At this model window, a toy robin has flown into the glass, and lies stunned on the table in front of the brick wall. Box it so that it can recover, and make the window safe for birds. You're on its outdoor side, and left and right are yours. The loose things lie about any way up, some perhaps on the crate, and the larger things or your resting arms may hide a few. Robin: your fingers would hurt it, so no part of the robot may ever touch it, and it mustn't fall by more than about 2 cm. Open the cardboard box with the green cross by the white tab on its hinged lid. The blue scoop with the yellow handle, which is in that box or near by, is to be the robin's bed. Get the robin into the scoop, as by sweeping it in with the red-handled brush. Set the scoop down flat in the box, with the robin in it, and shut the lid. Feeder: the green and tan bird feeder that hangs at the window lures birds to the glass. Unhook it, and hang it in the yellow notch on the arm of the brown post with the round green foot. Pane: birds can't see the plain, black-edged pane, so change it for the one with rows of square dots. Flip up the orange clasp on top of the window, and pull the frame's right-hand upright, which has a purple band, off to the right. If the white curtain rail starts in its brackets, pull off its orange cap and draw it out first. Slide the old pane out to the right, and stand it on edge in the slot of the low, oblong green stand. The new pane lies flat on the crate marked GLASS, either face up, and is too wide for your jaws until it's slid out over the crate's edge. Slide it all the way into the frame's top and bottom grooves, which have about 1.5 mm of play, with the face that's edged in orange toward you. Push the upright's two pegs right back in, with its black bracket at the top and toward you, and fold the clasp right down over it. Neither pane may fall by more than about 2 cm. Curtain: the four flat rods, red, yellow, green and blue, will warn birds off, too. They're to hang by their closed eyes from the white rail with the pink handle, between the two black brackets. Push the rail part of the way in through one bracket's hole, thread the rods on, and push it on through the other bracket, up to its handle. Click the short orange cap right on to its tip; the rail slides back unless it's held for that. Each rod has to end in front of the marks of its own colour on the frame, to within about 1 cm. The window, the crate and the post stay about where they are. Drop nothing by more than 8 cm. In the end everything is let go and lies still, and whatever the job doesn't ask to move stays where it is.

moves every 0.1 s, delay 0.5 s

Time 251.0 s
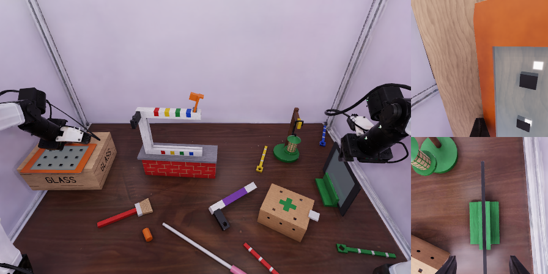C540 R605625372503591540600500492054 L377639410504586552489552415000

L502519473486499499500
L502519473486498499500
L502519473486498499500
L504512486491499499500
L506505500496500499500
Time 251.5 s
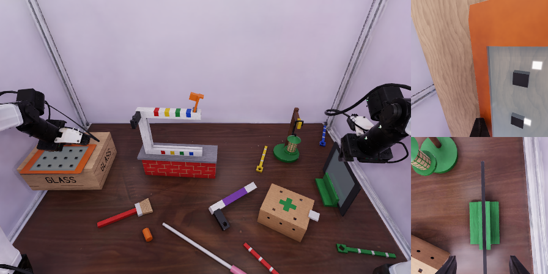C540 R605625372503591540600500492054 L377639408504586551489551415000

L507502506498500499500
L509503504496500498500
L509503502495500498500
L509496498493500498500
L509488495492499499500
L507482492490498500500
L504475492489497501500
L502475497487497501500
L501480500484497501500
L502488504486498501500
